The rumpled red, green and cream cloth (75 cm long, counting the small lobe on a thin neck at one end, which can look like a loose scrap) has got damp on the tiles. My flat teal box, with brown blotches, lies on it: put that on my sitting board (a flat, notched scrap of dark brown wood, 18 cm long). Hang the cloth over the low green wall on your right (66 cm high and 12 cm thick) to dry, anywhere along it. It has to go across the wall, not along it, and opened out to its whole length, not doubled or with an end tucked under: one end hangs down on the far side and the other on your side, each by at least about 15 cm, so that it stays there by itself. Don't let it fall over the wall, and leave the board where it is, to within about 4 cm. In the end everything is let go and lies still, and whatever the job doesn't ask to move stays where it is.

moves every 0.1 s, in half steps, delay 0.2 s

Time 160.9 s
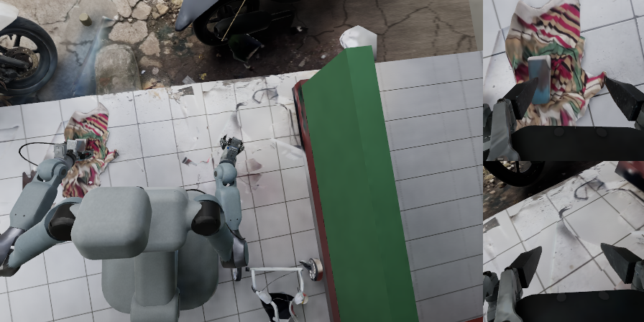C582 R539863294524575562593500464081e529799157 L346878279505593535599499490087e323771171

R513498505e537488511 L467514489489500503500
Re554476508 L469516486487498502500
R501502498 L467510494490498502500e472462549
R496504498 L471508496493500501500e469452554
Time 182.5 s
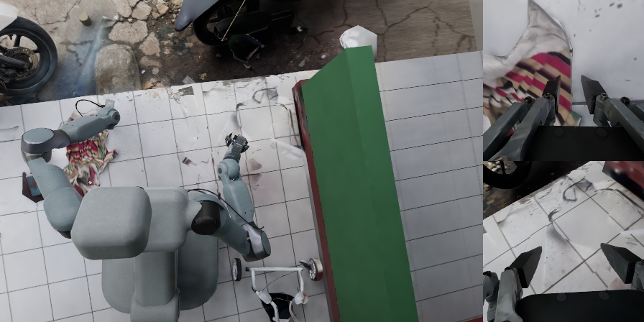C582 R545863296529576558591498458081e551791166 L360917323467594511593534489021e344781268

L495498502500500500487
L495498502502500501488
L495498502
L495502502
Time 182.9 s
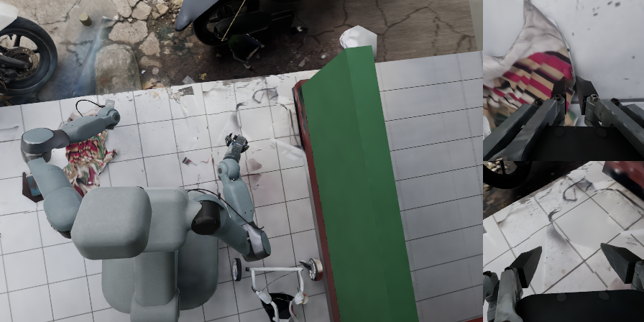C582 R545863296529576558591498458081e551791166 L360917323467594511593534489014e344781268

L496506500
L493508501
L500500500
L500500500
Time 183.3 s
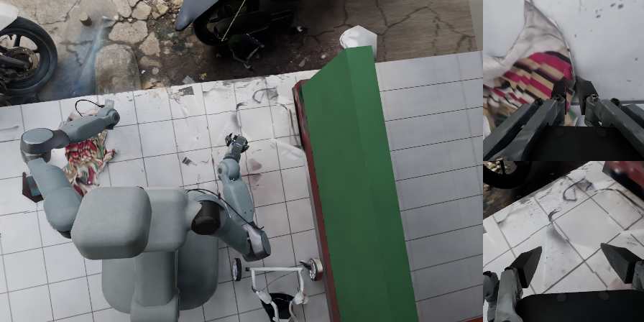C582 R545863296529576558591498458081e551791166 L359917324467594512593534489014e343781268

hold
hold
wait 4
L523494508500504500490
L543488516500508500490
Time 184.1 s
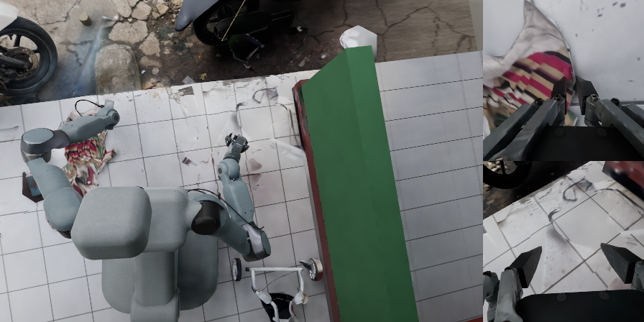C582 R545863296529576558591498458081e551791166 L359918324467594512593534489014e344781268

L567482524501512498490
L574480528501514498490
L565482523501512498490
L566482521501512498490e531488530
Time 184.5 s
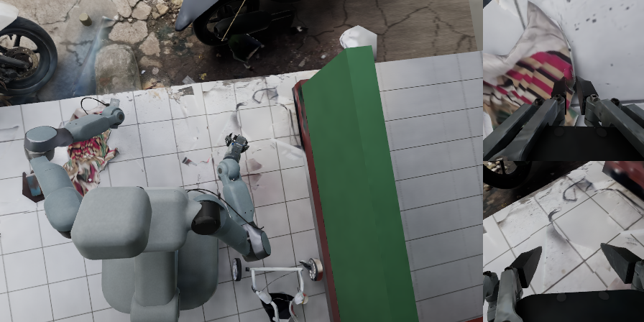C582 R545863296529576558591498458081e551791166 L367916326467594513592535484013e347781271

L567482520500514500490e537486533
L566482521500514500490
L564486511500514500490
L567490502500516500490
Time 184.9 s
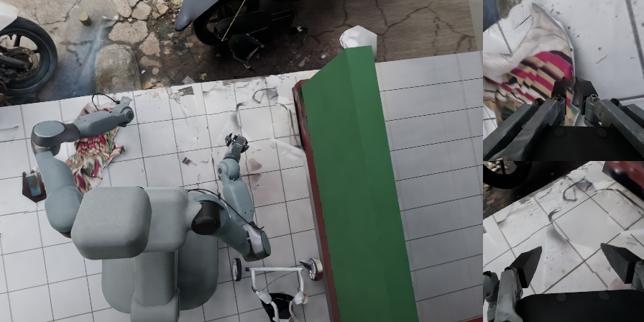C582 R545863296529576558591498458081e551791166 L380912330469594516591534476013e353780276

L569492498500516500490
L569492494500516500490e534488525
L569494489500516500490e536486526
L565494489501516498490
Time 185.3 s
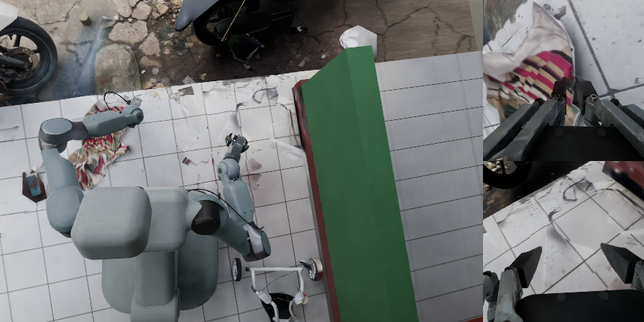C582 R545863296529576558591498458081e551791166 L393911331471594519588534467013e359780279

L565496485501516498490
L568496482500518500490
L568496482500518500490
L567498477500518500490e537496515
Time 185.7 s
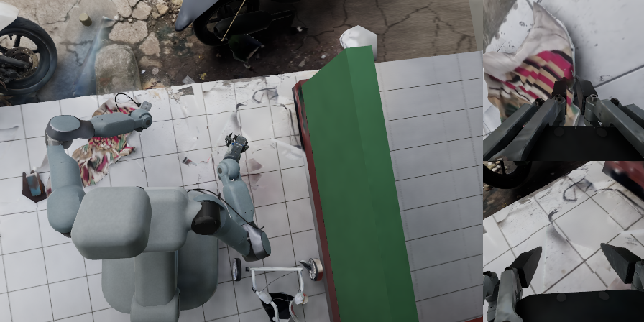C582 R545863296529576558591498458081e551791166 L406910329473594523584534457013e365779283

L565500471500518500490e538496513
L563498475498516499490
L557500469500518500490
L556502462500520500490
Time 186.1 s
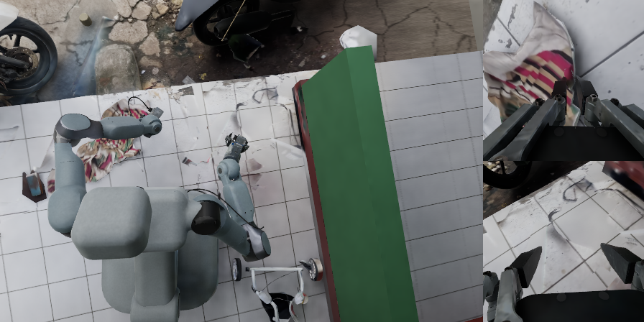C582 R545863296529576558591498458081e551791166 L419910324476594525578534447013e373779285

L556504455498518499490
L551504450498518499490
L549506447500520500490
L547506446498518499490
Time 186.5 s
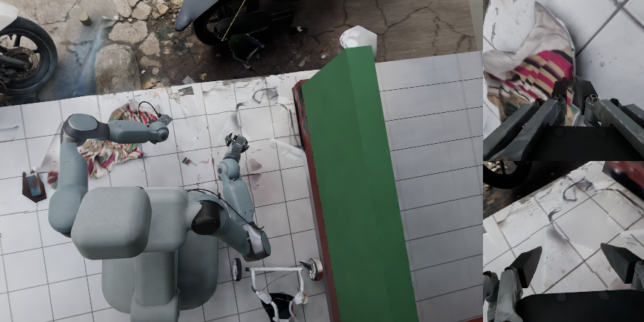C582 R545863296529576558591498458081e551791166 L430910318479594528571534438013e378781286

L544508439498518499490
L539510439500520500490
L536512436498518499490
L530512435498518499490
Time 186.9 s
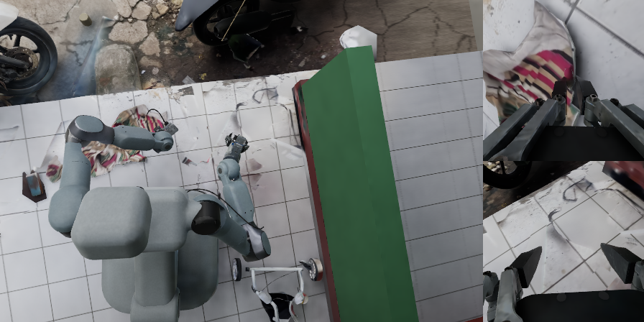C582 R545863296529576558591498458081e551791166 L438911308483593531562535430013e381783285

L525512436500518500490
L524514433498518499490
L516510457498512499490e499520486
L511508467498508499490e496518486
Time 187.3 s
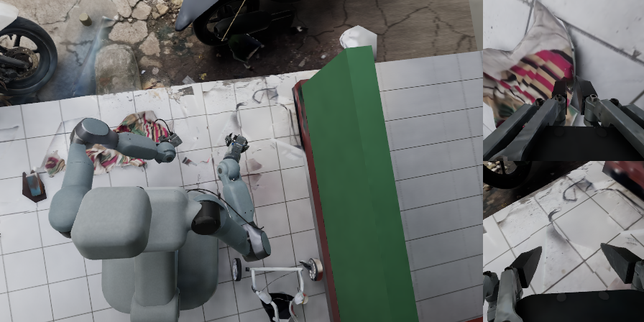C582 R545863296529576558591498458081e551791166 L444914296487593533553535423013e384786283

L509506466498506499490
L507506465498508499490
L507506470498508499490
L507506474
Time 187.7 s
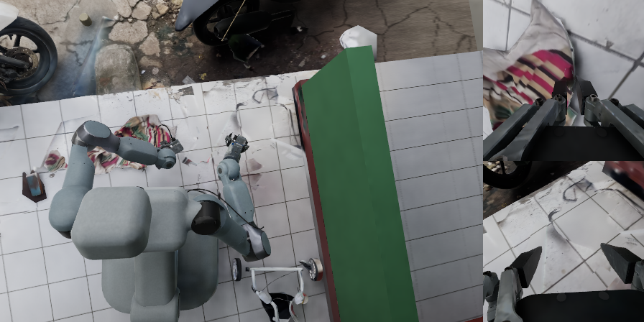C582 R545863296529576558591498458081e551791166 L446915290489594534548534419012e385789281

L508504477500504500490
L509504478500506500490
L509504478
L507504479498504499490e497512489
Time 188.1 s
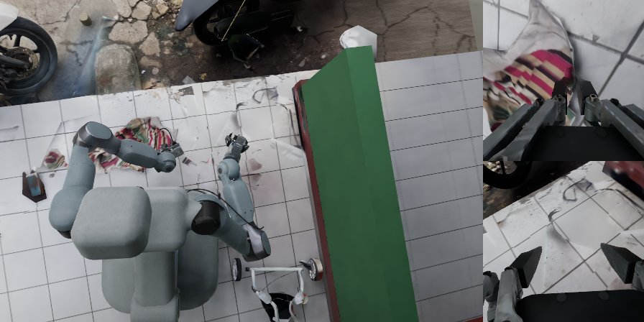C582 R545863296529576558591498458081e551791166 L447916286490593534545535418012e385790281

L505504482e494512490
L500502487
L499502493
L499502493
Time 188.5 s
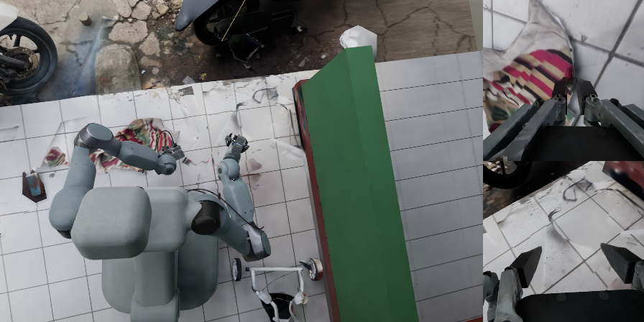C582 R545863296529576558591498458081e551791166 L448917284492593535543535416012e386792279

L498500495
L498500495
L498500495
L499502497
L499502497
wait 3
L498498499500500500535
L500498500500500500535
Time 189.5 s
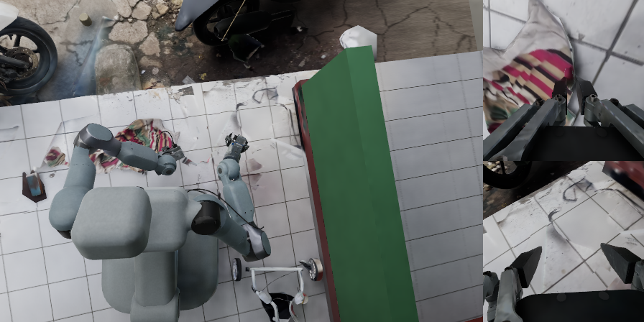C582 R545863296529576558591498458081e551791166 L448917283492594534543534416012e385792279

Re529482513 L501496503500502500529
Re536476517 L503494504502502501510
L500466500
R499502497 L496438495
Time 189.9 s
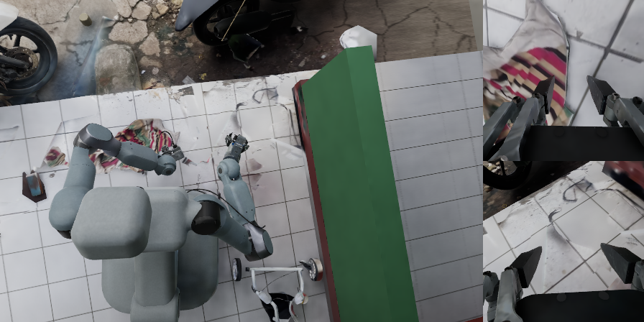C582 R545863296529576559591498458081e553789167 L448917282491594533542534416046e384791280

R487504502496496503500 L495424493498498495526
R477508506494494503500e535486532 L492424494498496492526
R469508511495492502500e538486539 L489422494498496490518
R480504508497494501500 L497446496499498493500
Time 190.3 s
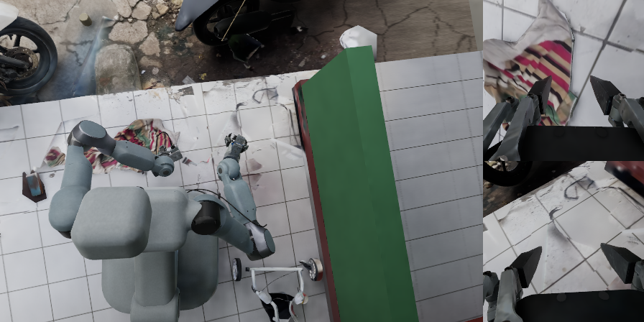C582 R542864296526578557592498460081e556789169 L445904280492594532544532416067e379787282

R463510510494490503500 L488452496496492486500
R444516516490484506500 L477448497491486479500e426442508
R450512517493488505500e536494555 L474454502491488482500e436440509
R453514516491488504500e541490563 L479454500492488480500
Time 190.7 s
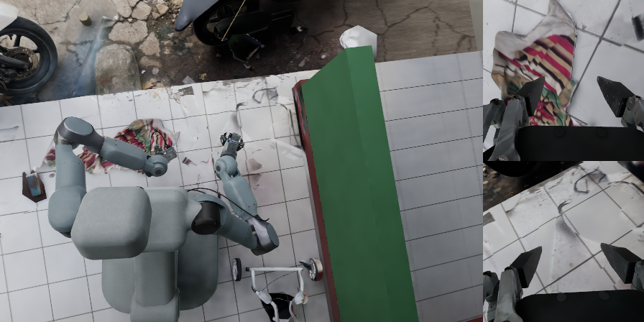C582 R534866298519581555595499468081e560789176 L441895278499596527553523418071e367779283

R444518516488484505500 L472454494490486476500
R454514514491486504500 L474462502493488483500
R456514515491488504500e525496559 L477460501493488483500
R444518516488484505500e527498573 L477454497490484476500
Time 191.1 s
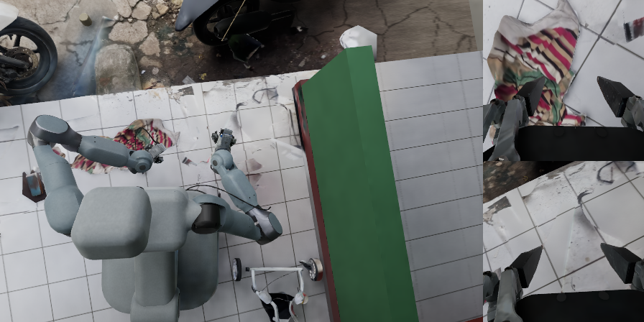C582 R524869301512585552597501476081e563790185 L436888277509597521561511422071e353770281

R458514514492486502500 L475460505494486481500
R458516511492488502500 L477460501494488481500
R446520512488486505500e506508565 L474454498492486477500
R457516513491488504500e517494566 L471462503493486483500
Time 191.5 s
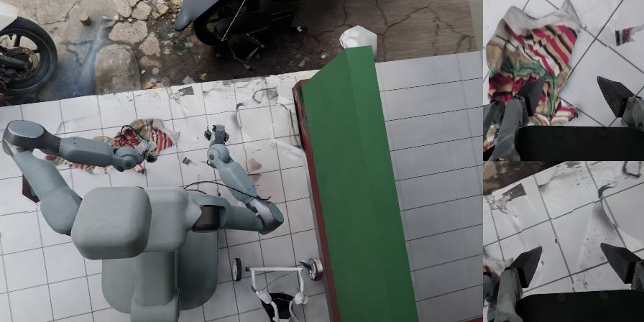C582 R514872304504588547599503487081e565792196 L431881276521597515569497428071e338762274

R466514516492488502500 L477462501493488483500
R450522514488486505500 L471456498491486479500
R457516513491490504500e502502560 L471464503493486483500
R459516512489490503500e507492567 L474464502493486483500
